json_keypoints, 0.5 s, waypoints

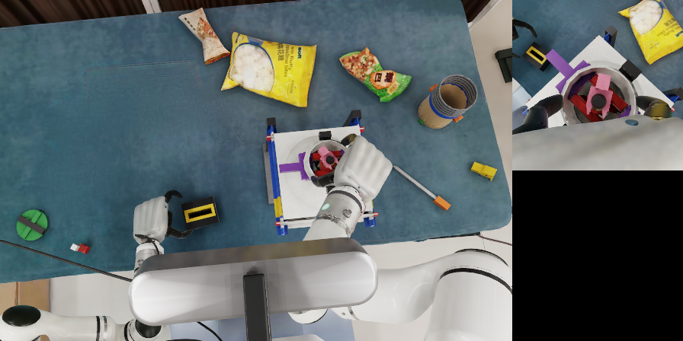R 380 -164 332, 35 36 -86, 70 -72 -2, 82, tips -2 82 136, -11 153 147, -18 69 92, -34 75 80, -50 77 69. L 353 154 57, 11 -63 -77, 98 17 -1, 82, tips 2 80 135, 15 151 146, 21 69 88, 37 74 78, 53 78 69. Camera 199 -6 1119, 22 -3 -97, -11 -99 0
{"right": {"points": [337.7, -207.4, 435.3, 344.8, -127.2, 332.8, 415.7, -200.1, 331.1], "thumb": [-1.6, 82.0, 135.6], "index": [-11.0, 153.3, 146.8], "middle": [-17.9, 69.4, 92.4], "ring": [-34.4, 74.8, 80.5], "little": [-50.5, 76.9, 68.9]}, "left": {"points": [340.1, 229.6, 148.9, 403.1, 162.7, 56.5, 302.9, 145.0, 57.0], "thumb": [1.8, 80.2, 134.9], "index": [15.3, 151.4, 146.3], "middle": [20.5, 68.8, 87.7], "ring": [37.1, 73.9, 77.9], "little": [53.2, 77.6, 69.1]}}

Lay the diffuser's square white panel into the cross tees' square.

{"right": {"points": [338.3, -208.2, 419.3, 361.1, -145.1, 316.0, 399.5, -184.6, 315.1], "thumb": [-1.6, 81.8, 135.7], "index": [-11.1, 153.0, 146.8]}, "left": {"points": [339.9, 229.6, 148.9, 406.0, 163.3, 56.4, 299.7, 144.5, 56.9], "thumb": [1.7, 80.6, 134.7], "index": [15.3, 150.9, 146.4], "middle": [20.5, 68.8, 87.6]}}
